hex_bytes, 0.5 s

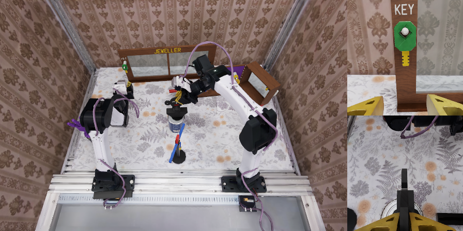R -10 694 490, -76 64 -4, -5 1 100, 6. L -309 822 697, -4 -5 100, 100 -1 4, 35. Camera 947, -3 86 50, 100 4 0

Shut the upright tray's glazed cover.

7F87F27F680B7F0812FFF800800800800800800A36
